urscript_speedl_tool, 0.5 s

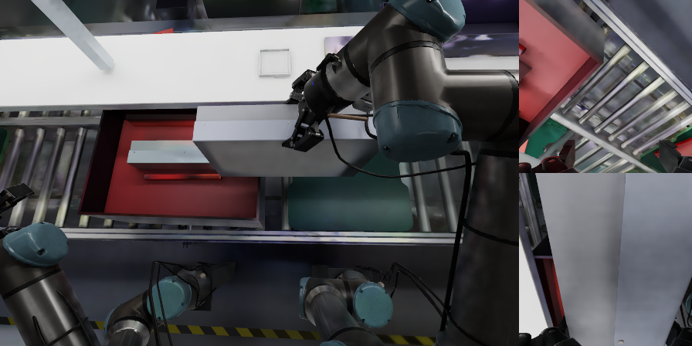R 24 490 248, -49 87 0, -2 -2 -100, 86. L -654 576 104, -33 86 39, -76 0 -65, 88. Camera 1037, -6 96 28, 100 7 0

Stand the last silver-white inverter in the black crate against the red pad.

speedl(in_tool([-0.043, 0.012, 0.024, 0.00, 0.00, 0.00]), a=5) # right
rq_move(123) # right
speedl(in_tool([0.000, 0.000, 0.000, 0.00, 0.00, 0.00]), a=5) # left
rq_move(0) # left
